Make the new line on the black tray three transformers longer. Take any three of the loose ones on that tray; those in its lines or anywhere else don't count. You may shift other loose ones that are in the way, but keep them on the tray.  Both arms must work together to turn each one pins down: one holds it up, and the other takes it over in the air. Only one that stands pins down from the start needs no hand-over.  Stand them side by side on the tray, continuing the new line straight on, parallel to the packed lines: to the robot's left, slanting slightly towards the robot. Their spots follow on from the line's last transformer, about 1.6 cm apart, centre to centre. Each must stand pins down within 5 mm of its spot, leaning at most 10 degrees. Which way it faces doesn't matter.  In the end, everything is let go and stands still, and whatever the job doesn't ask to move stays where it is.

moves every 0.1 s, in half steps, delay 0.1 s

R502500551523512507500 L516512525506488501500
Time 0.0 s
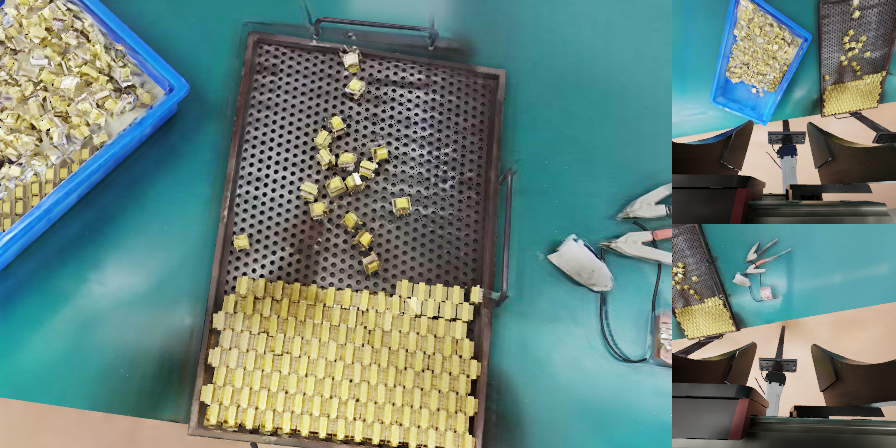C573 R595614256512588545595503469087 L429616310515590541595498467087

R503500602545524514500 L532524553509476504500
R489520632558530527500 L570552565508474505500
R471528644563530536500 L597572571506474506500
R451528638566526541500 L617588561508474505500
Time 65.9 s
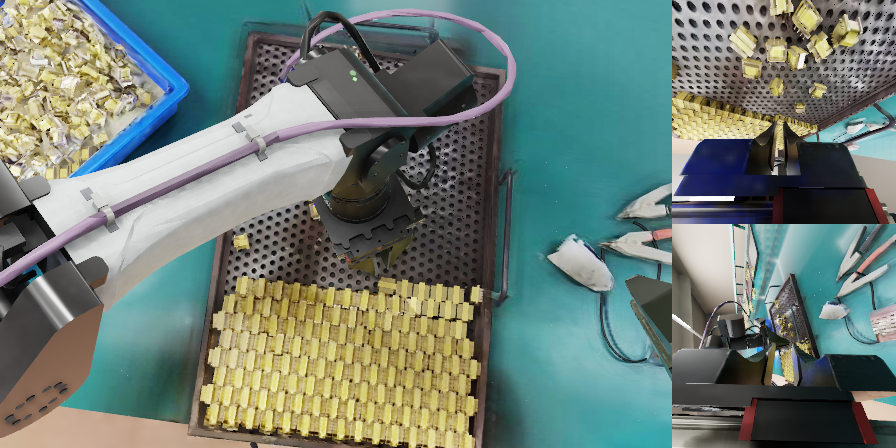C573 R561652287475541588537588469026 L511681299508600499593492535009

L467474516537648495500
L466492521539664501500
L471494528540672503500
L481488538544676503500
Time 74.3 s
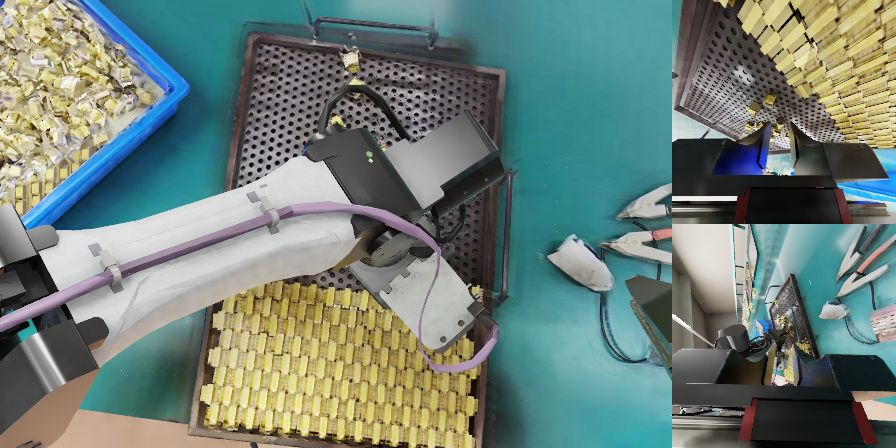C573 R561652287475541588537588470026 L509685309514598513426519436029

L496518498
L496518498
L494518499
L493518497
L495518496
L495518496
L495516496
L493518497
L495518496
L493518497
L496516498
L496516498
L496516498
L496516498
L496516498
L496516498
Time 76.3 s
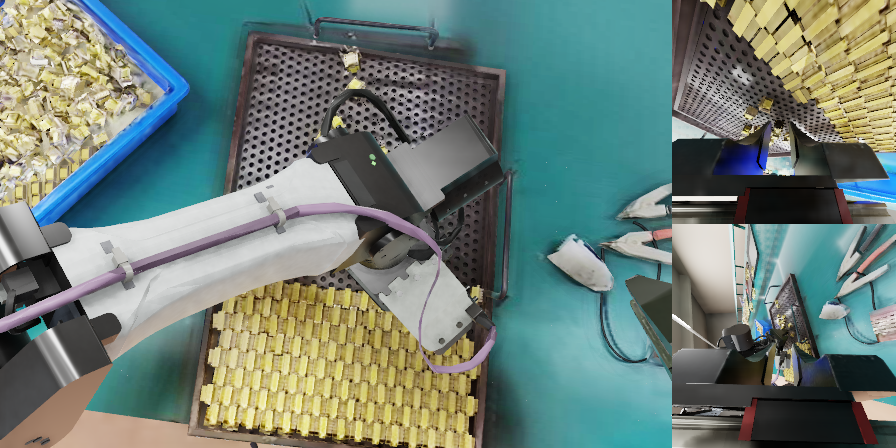C573 R561652287475541588537588470026 L508687309513598512425518436029

R500502500500500500515 L500502500498500501471
R500500500500500500515 L500502500498500501471
R500500500500500500509 L502502499500500500485
L503500501500500500488
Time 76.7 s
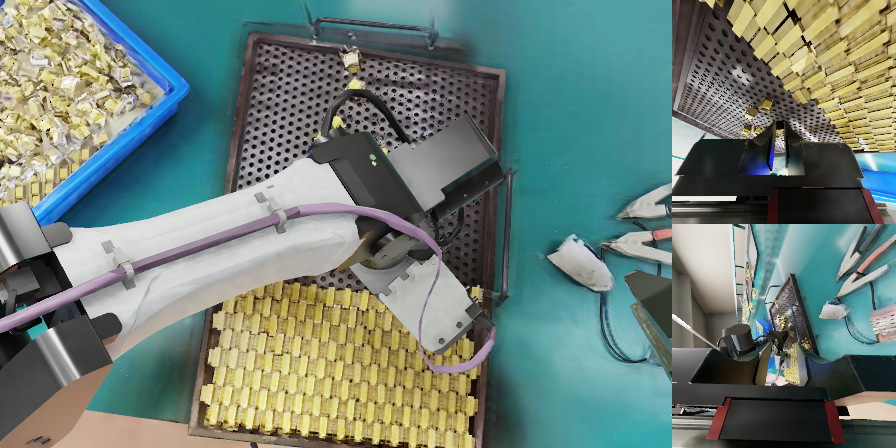C573 R561652287475541588537588470040 L508687309513598512425517436012

L503500501500500500488
L501500502500500500488
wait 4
L506488501501500497490
L507474503503500493490
L508452502504492488490
L510432501504486481490
L503422493494456475490
L493416485485426469490
L482428476471392469490
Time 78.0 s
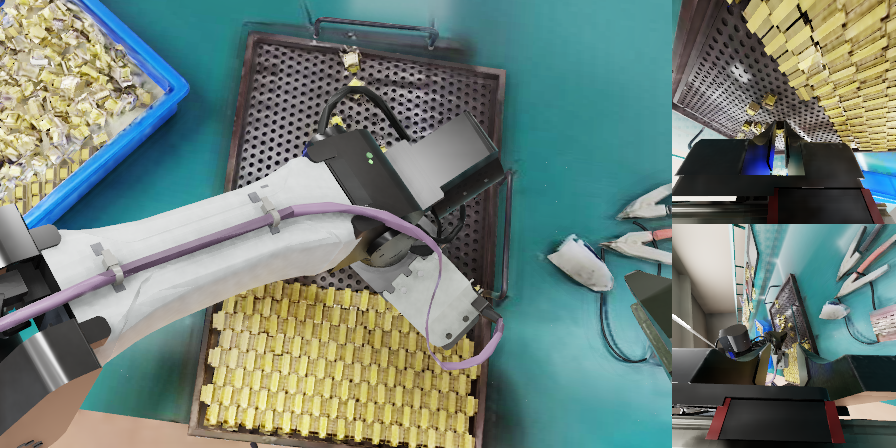C573 R561652287475541588537588470041 L508684309515598513433520429012

L472440468457368470490
L471448462447352472490
L475448454442346475490
L487444449438344480490
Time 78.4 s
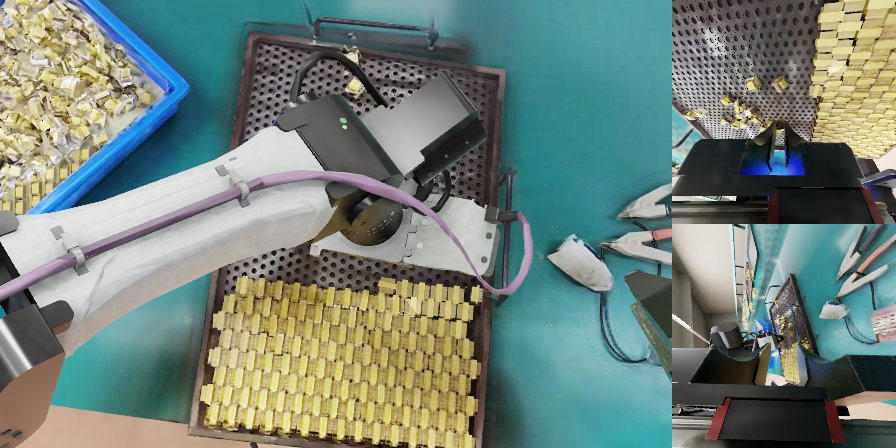C573 R561652287475541588537588470041 L504682307519598508488510401012

L496442448435342484490
L508440452433342488490
L511444455430342495490
R488502526502510499500 L517444463428342498490
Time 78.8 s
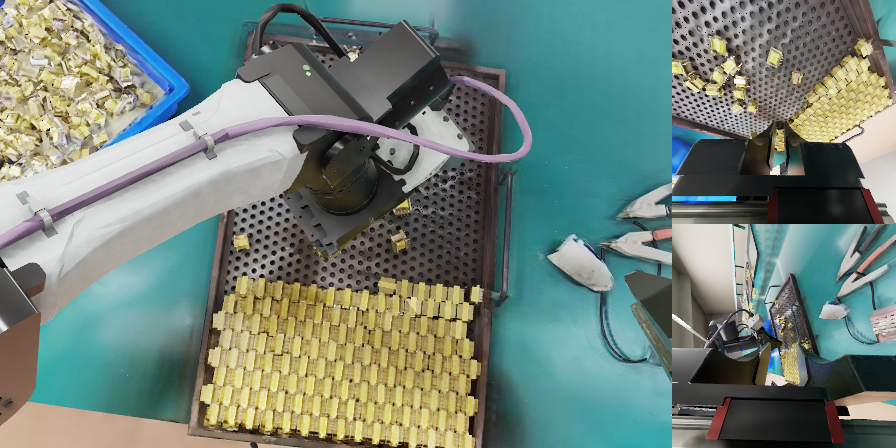C573 R561652287475541588537588470041 L502679303523597498559484421012

R479502553503518498500 L522446467424342503490
R435512577505520497500 L524448478422342507490
R409522591503520498500 L526446488419344511490
R383518591507520500500 L527446502417346515490
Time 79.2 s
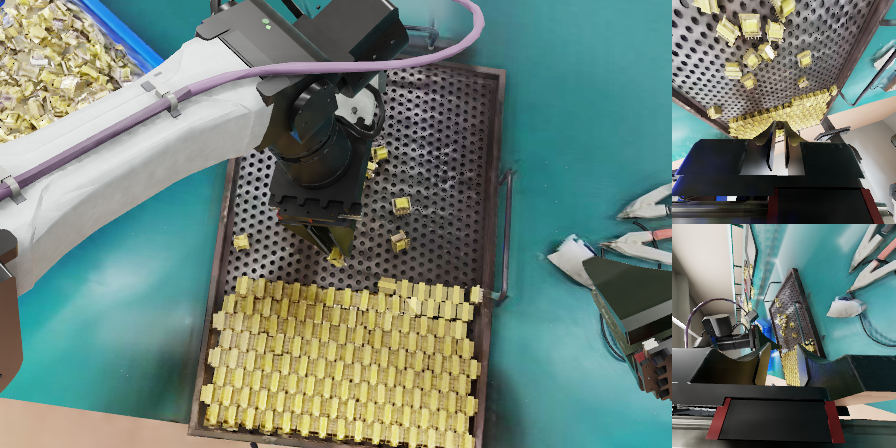C573 R551655291476543587538587468041 L503674301528595488595471490012

R375504591515522502500 L525448513414346517490
R357510565515516502500 L516454521420364516490
R340522543512508504500 L506458527429382515490
R394512532511508502500 L505464518449420509490
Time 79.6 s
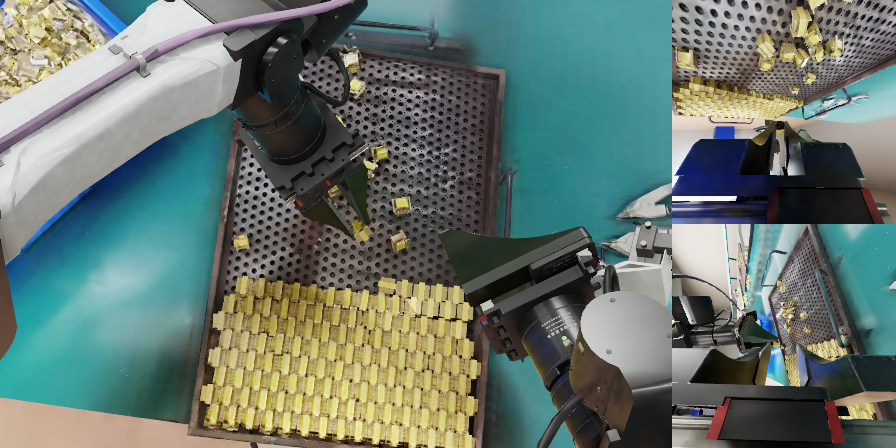C573 R523662298473543586539586469041 L505669306534592479578485561012

R459496533509514504500 L505470504464452504490
R513480539511518502500 L506476491476476499490
R522478538511518502500 L505480485482486497490
R519484533508514502500 L503480486485492498490
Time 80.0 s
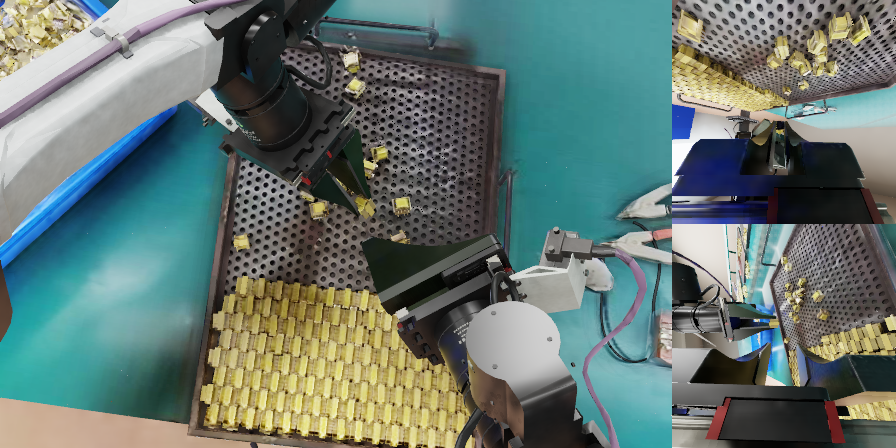C573 R511665297472542586540587470041 L505668309537590476561496580012

R517486530507512503500 L503480486486494497490
R514488529506510501500 L503482486486494497490
R514488529506510501500 L503480486488496496490
R514488529506510501500 L503482486488496496490
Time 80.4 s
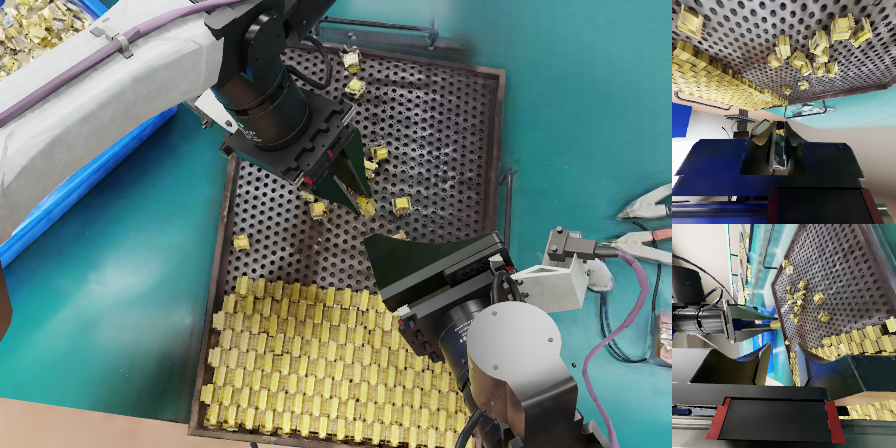C573 R512664298473542587539587470041 L506667309537590476559497581012

R516490528506510501500 L503482486488496496490
R516490528506510501500 L503482486488496496490
R516490528506510501500 L503482486488496496490
R516490528506510501500 L503482486488496496490
R516490528506510501500 L503482486488496496490
R512492523504508500500 L501484487491498496490
R507500515502506499500 L500484488491498496490
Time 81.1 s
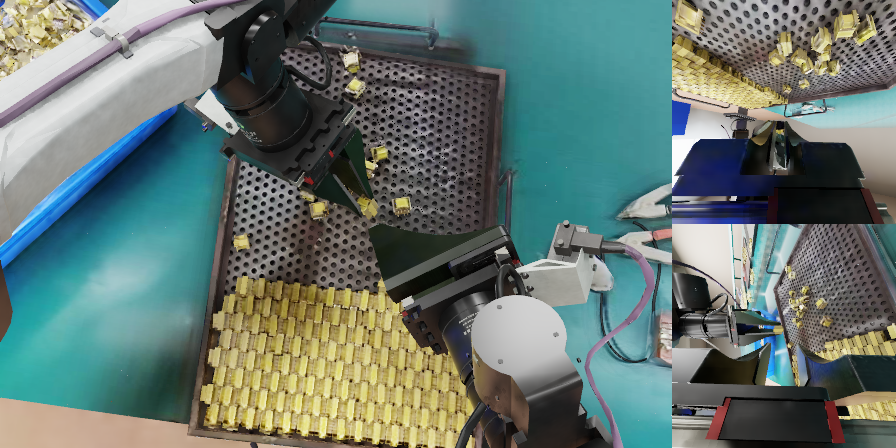C573 R513663300474540588538588471041 L506667308537589475558498581012

R502502506 L499484491492498498490
R502504503 L499486491492498498490
R499504503 L499486491492498498490
R499504503 L500486493493498497490
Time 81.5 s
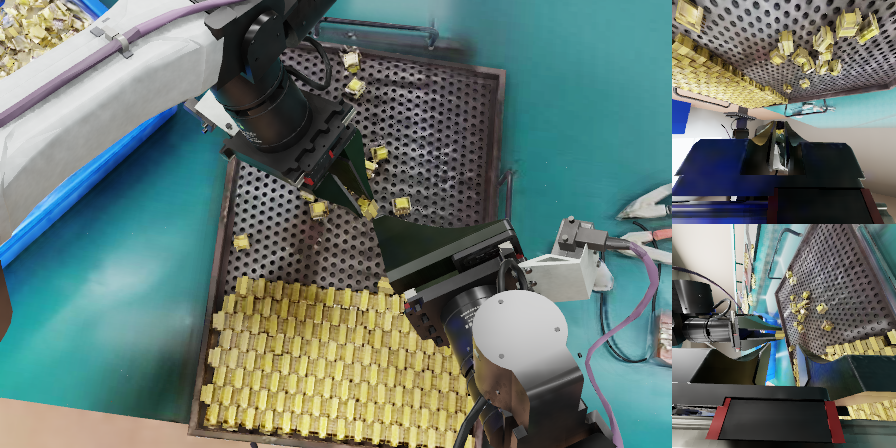C573 R514662301476539589537588471041 L506667308537589475558499581012

R498506501 L500486493493498497490
R498506501 L500486493493498497490
R500506500 L500486493493498497490
R500506500 L500486493493498497490
R500504500 L500486493494498499490
R498504501 L500488496
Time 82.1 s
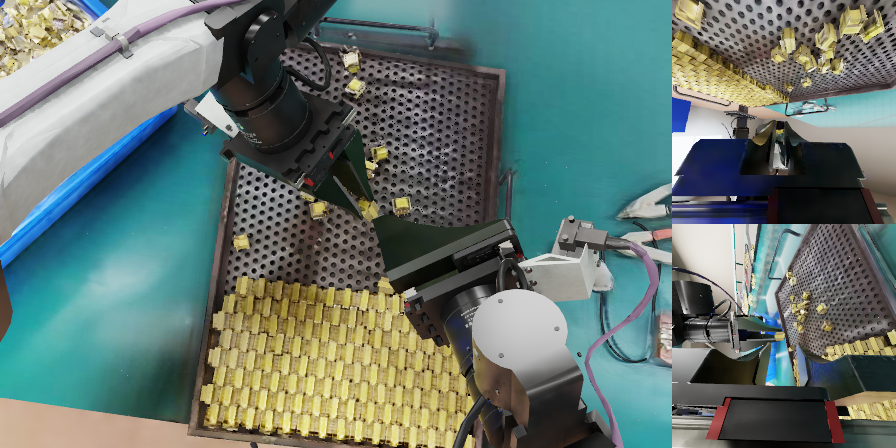C573 R514662301476539589537588471041 L506666307538589473558500581012

R500504500 L499490498
R500506500 L500492500
R500506500 L500492500
R500504500 L500494500
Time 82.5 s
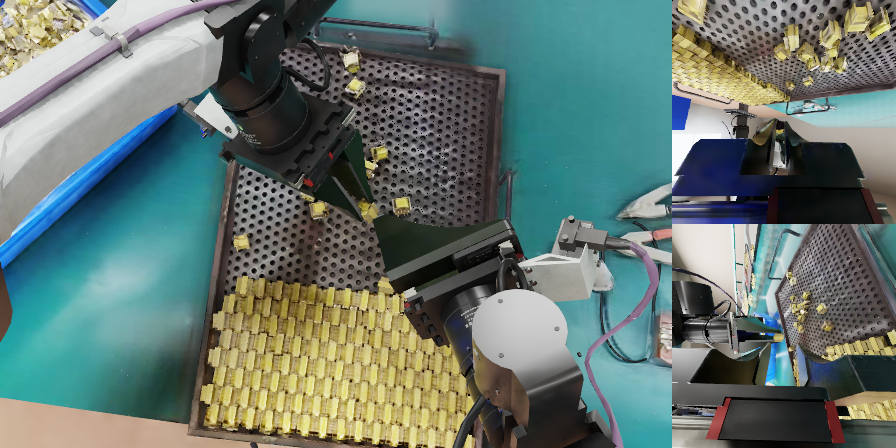C573 R514662301476539589537588471041 L506666307538588472558501582012

R498504501 L500494500
R498504501 L500494500
R501504502 L502496496
R504502502 L506500491500502500490
R504502502 L509500487500504500490
R503502501 L512500485
L513500480500508500490
L521498473500510500490
L523498466500512500490
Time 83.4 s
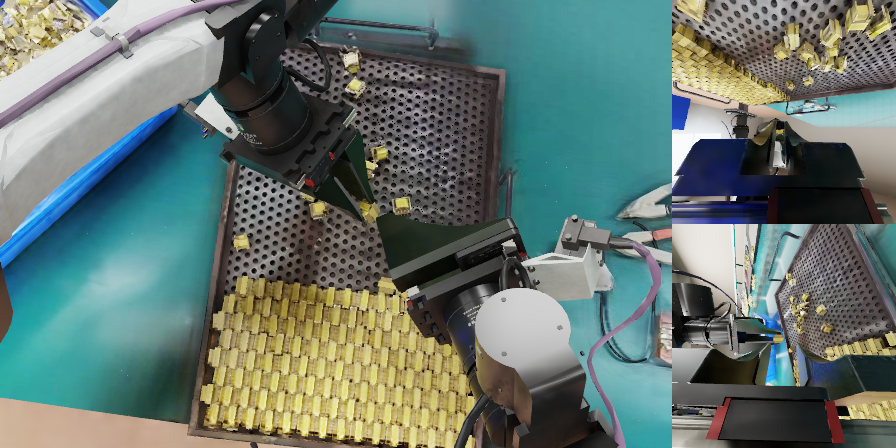C573 R514662302477539589537588471041 L506666307538588472558501581012

L524500463500512500490
L518502472500510500490
L511502481500506500490
L507502488
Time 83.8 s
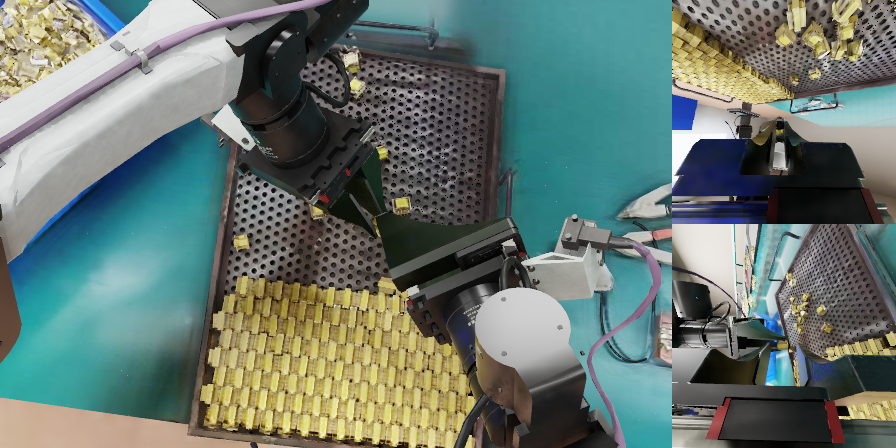C573 R514662302477539589537588471041 L509666303537588471561501579012

R499504498 L505502490
R499504498 L505502490
R499504498 L505502490
R501504497 L505502490
R501506497 L505502490
R501506497 L504502491
R499506498 L503502493
R498506497 L501502497
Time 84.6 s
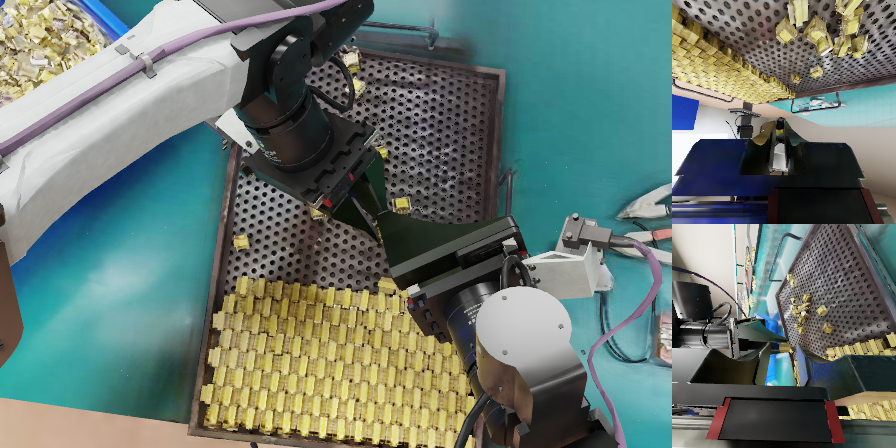C573 R514662302477539589537588471041 L510666302537588470562501578012

R498506497
R498506497
R498506497
R498506497
R498506497
R499506498
R501506497
R501506497
R501506497
R501506497
R501506497
R501506497
R501504497
R501506497
R499504498500502500460
R500502500500500500460
R500502500500500500478
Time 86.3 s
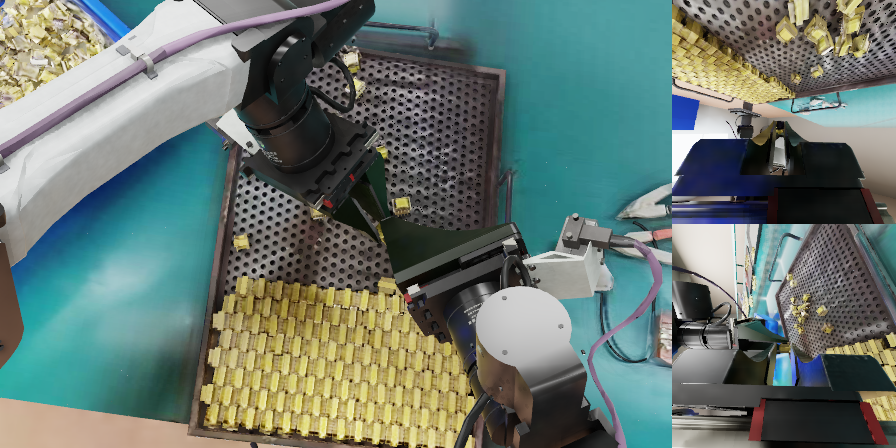C573 R515662302477539589537588471018 L510666302537588470562501578012

R497496499501500502485
R498496501501500502485
R498496501501500502485
R498496501
R498496501
R498496501
R498496501
R498496501
R498496501
R498496501
R498496501
R498496501
R498496501
R498496501
R498496501
R498496501
R498496501
R498496501
R498496501
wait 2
R501496502
R499496503
R498496501
R498496501 L500500500500500500522
R501496502 L500500500500500500522
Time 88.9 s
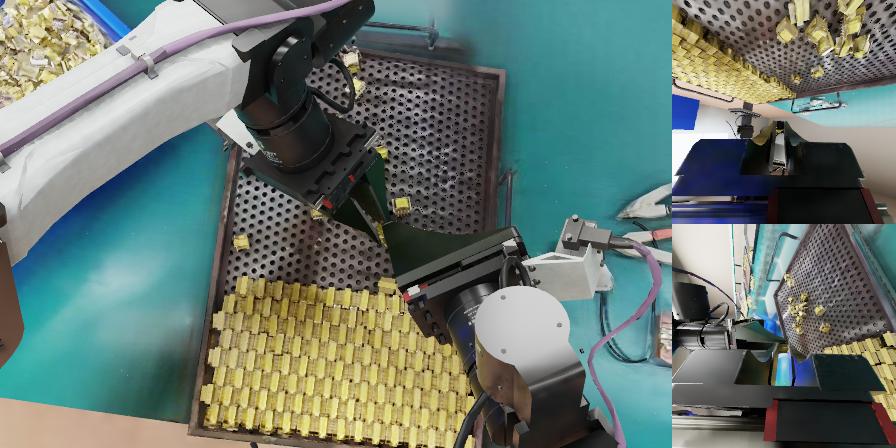C573 R515663302477540589537588470015 L510666302536588470562501578013

R501496502 L500500500500500500519
hold
L499496506
L499496506
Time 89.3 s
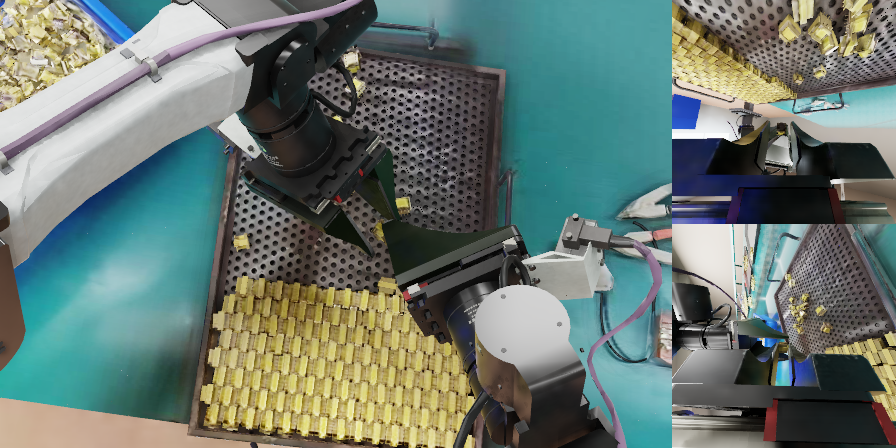C573 R514662302477540589537588470015 L510666301536588469563501578033

L499496506
L499496506
L499496506
L487500520504500500500
L475502535510500501500
R504542491486494471490 L443506555530522502500
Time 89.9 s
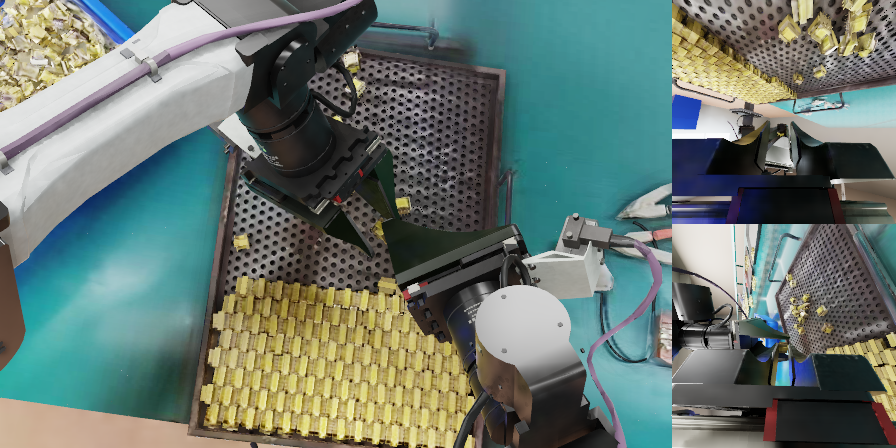C573 R514662302477539589536588471015 L510666301536588469564501577033

R508582483471486443490 L412508577551540506500
R500596488459476421490 L378500592572572513500
R490606488454470409490 L359488595589596521500
R488604474449462402490 L344462597596614531500
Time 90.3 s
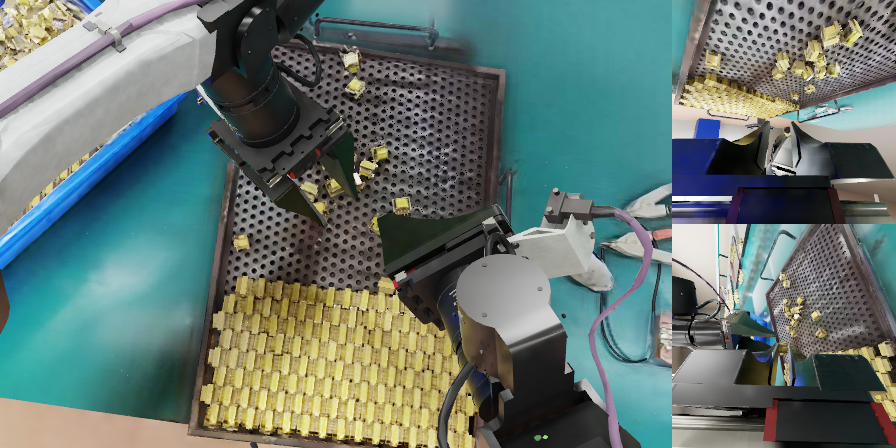C573 R513665305480548585554578469015 L498670310529594480578489562033

R499602461448458396490 L334438601597624540500
R513594446446454392490 L339418598586610542500
R524584437443450392490 L345414592574590545500
R512560445453452407490 L389436568551558536500
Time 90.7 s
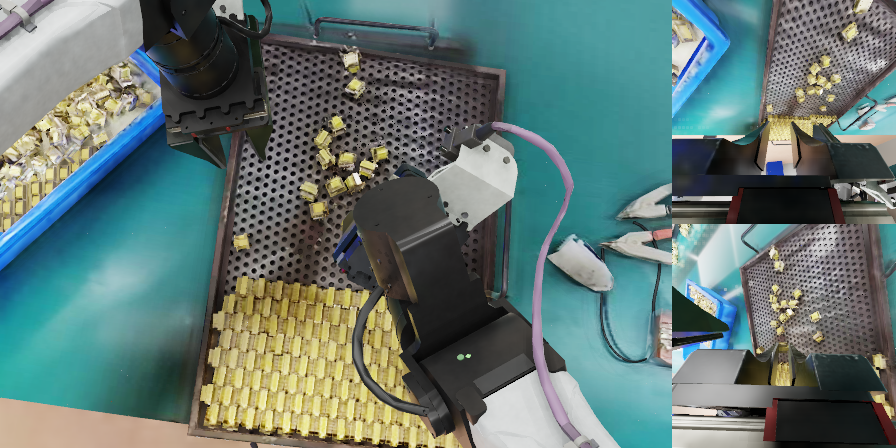C573 R506671307487566574586545474015 L478664322513599508599487506033

R499538458461456420490 L429458545535534525500
R508534460470470441490 L462474529522516517500
R522536460475482457490 L476478522518506510500
R538544455479492466490 L481474522518502505500
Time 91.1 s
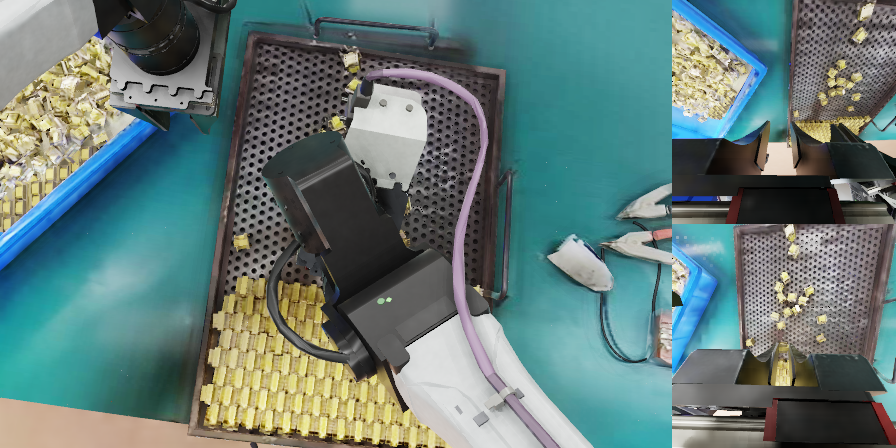C573 R500672307493575566598517490015 L468660326505598518599497485033

R537542462480498472490 L484474520517500504500
R532538468483500477490 L487474520515498502500
R528536470484500479490 L487474520515496502500
R527534471485500481490 L487474520515496502500
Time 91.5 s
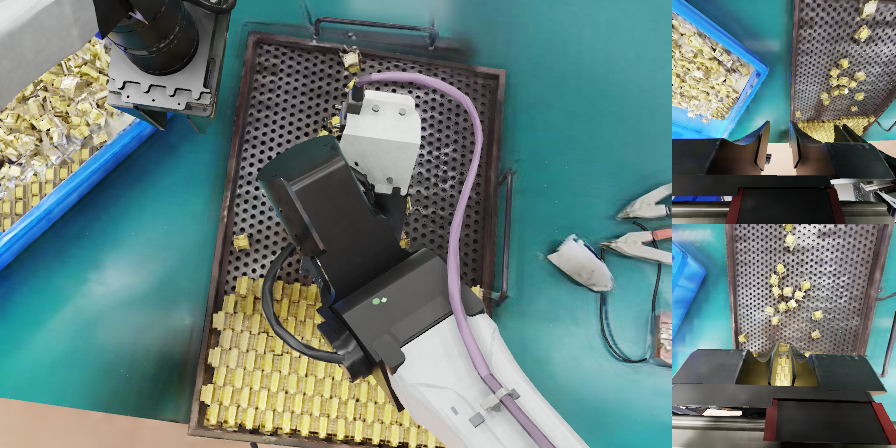C573 R502673305496577564599512491015 L468660326505598518599498484033

R525534472485500481490 L487474520515496502500
R525534472485500481490 L487474520515496502500
R525534472485500481490 L487474520515496502500
R525534472486500483490 L487474520515496502500
R525534472486500483490 L489474519514496500500
R522530474488498484490 L491478515512498500500
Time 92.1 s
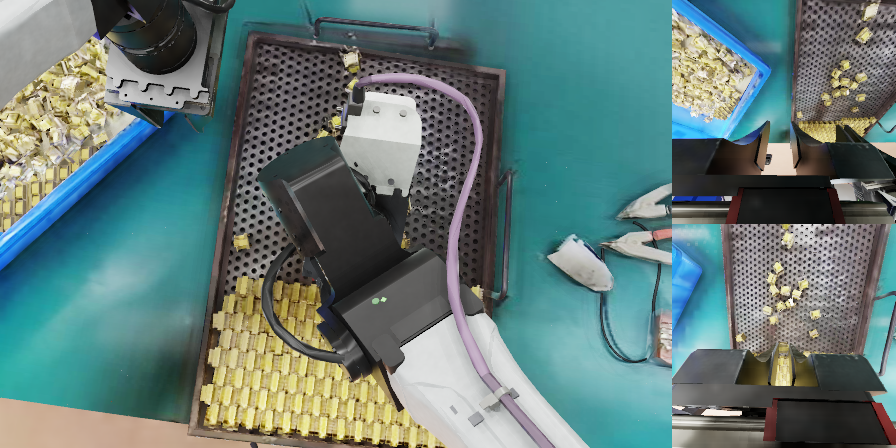C573 R503673305498578563599511491015 L467659327503598520599500484033

R520528475486498485490 L495486510509498499500
R519528474487498487490 L498494508
R518528477487500487490 L498498508
R517524478490500488490 L501498509
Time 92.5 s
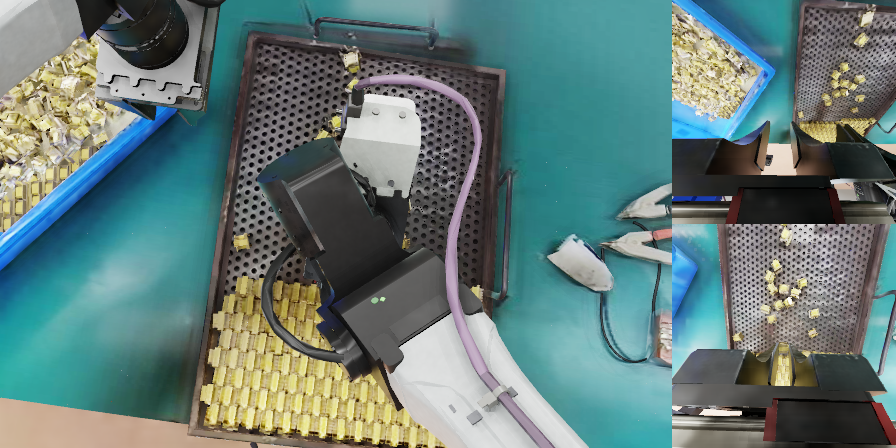C573 R503674304498578562599509491015 L466657327503597523599501485033

R517524478490500488490 L501496509
R517524478490500488490 L501496509
R517524478488500489490 L501496509
R517524478488500489490 L501496509
R513522480491500489490 L501496509
R513518483492500491490 L500496507
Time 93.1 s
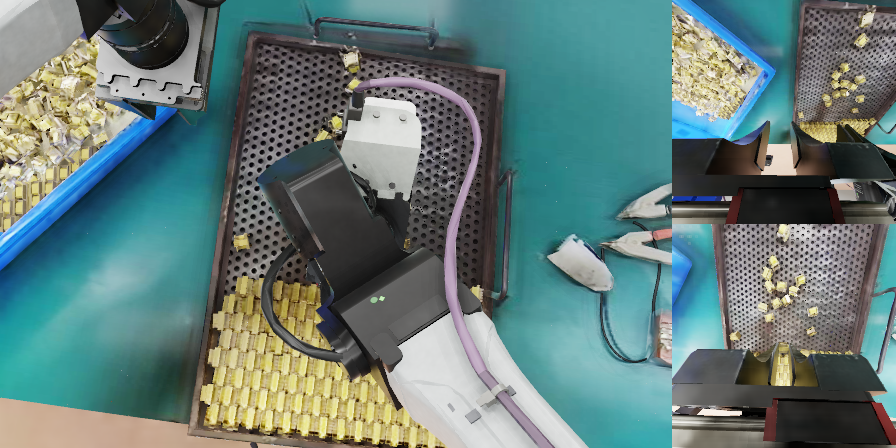C573 R504675304500579561599508491015 L466657328503597523599501485033

R511516484492498491490 L499496506
R511516484493498493490
R509516485493498493490
R509516485493500493490
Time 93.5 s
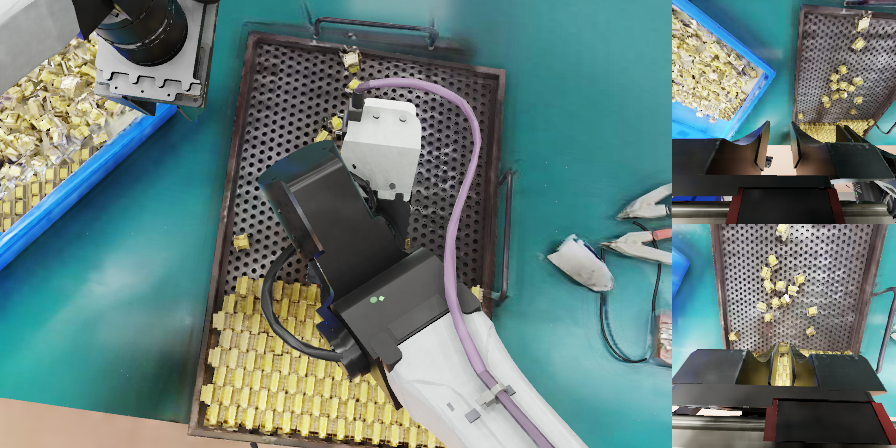C573 R504675304500579561599507491015 L466657328503597524599501485033

R509516485493500493490
R508514490494500494490
R507512496496500498490
R504510500497502499490
R506516498
R506522498495502496490
R508526497495502496490
R508530497493502497490
R507528496495502496490
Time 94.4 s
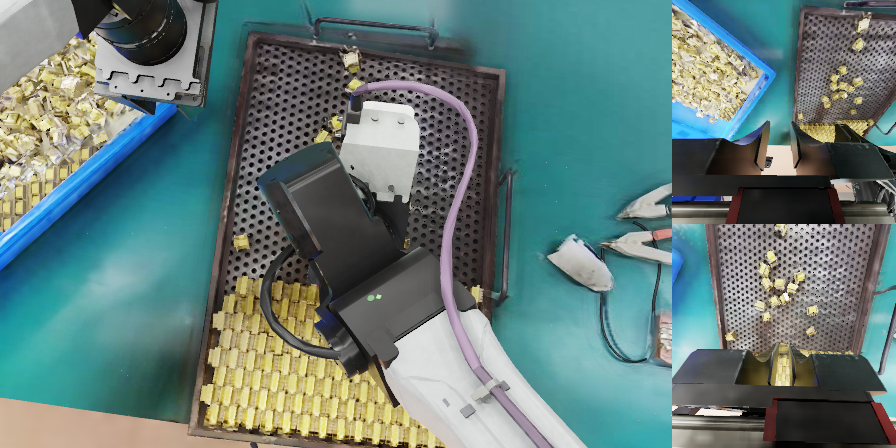C573 R504677303501580560599506491015 L466657328503597525599500485033

R507526496495502496490
R507526496495502496490
R507528496495502496490
R507528496495502496490
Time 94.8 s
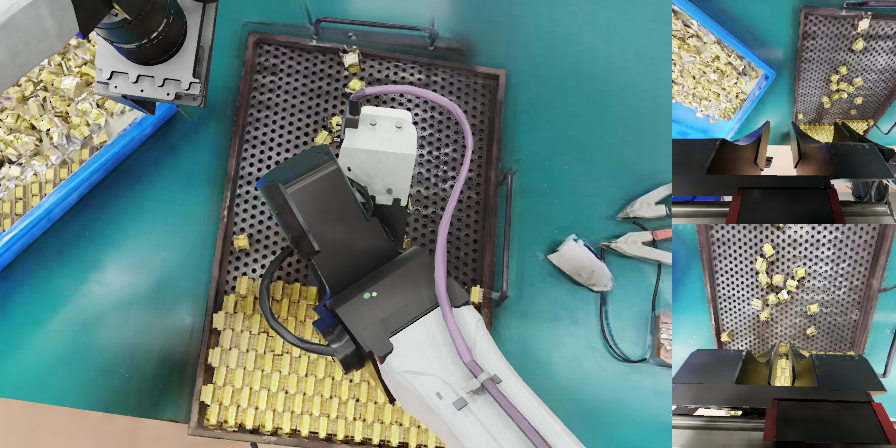C573 R505679303502581559599505491015 L466657328503597525599500485033

R508528495495502496490
R508530495495502496490
R508528495495502496490
R508530495492502495490
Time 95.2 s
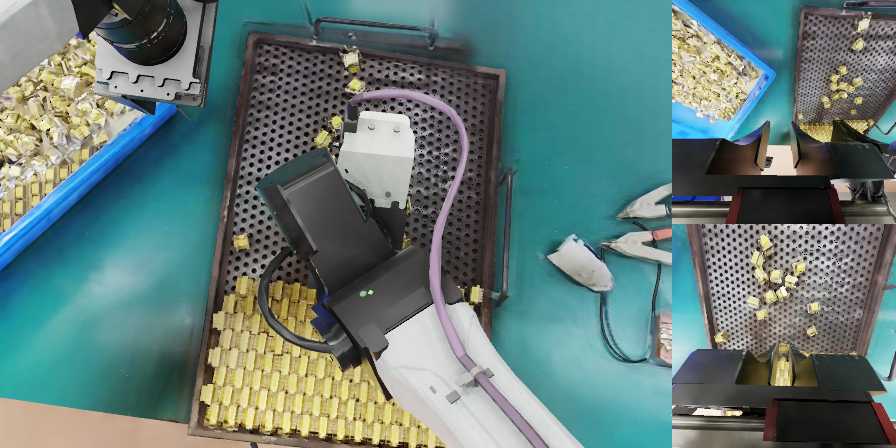C573 R505682303502582557599504491015 L466657328503597525599500485033

R508532495492502495490
R508530495492502495490
R508526495495502496490
R510530494494502494490
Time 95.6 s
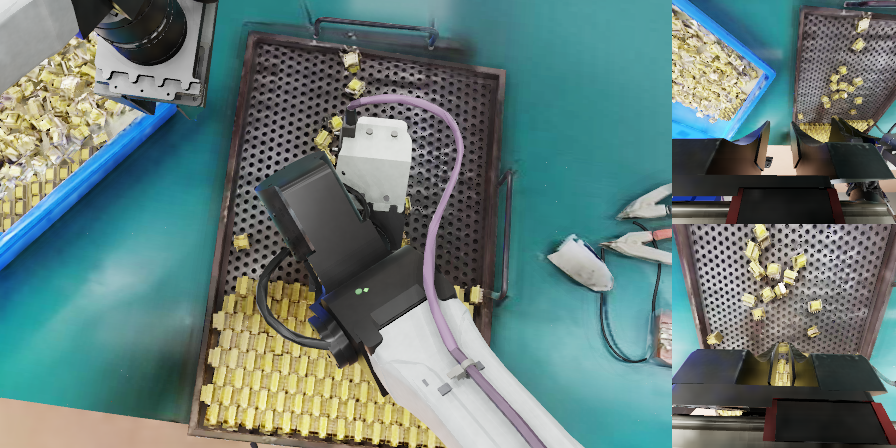C573 R505685302503583556600502491015 L466657328503597525599500485033

R509534492492502495490
R511540491491502494490
R500500500500500500490
R500500500
hold
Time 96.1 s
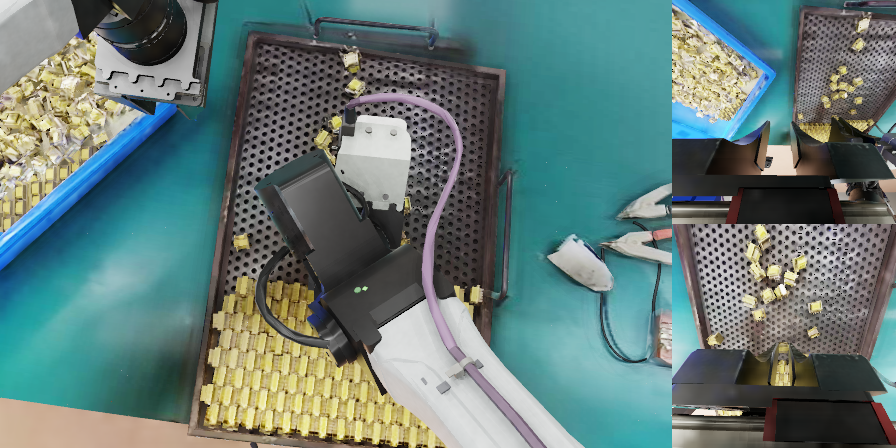C573 R505685303504583556600502490015 L466657328503597525599500485033

hold
R502502499500500500514 L500500500500500500477
R502502499500500500511 L500502500500500500477
R502502499500500500509 L500502500500500500485
hold
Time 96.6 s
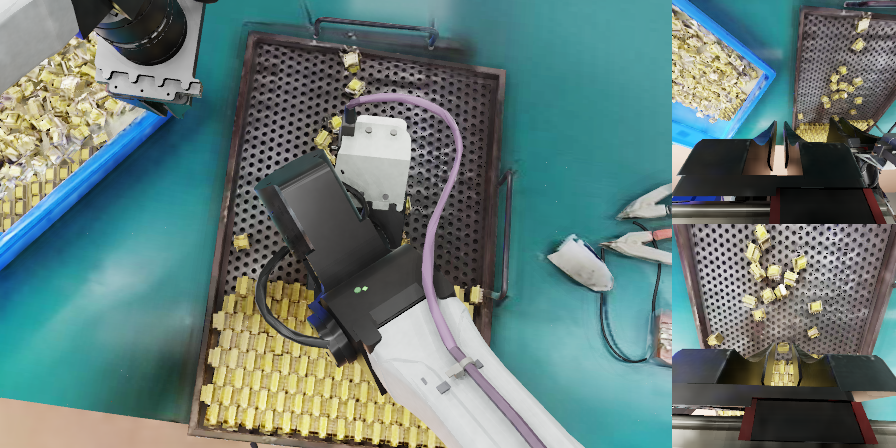C573 R505685303504583556600502490026 L466657329503597525599500485011

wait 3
R501500497
R500488500501500502500
R498476501504500502500
R493450507508500509500
R486424511515500516500
R497400521520506535500 L536514489494476490500
R507378529523512552500 L570528479487452480500
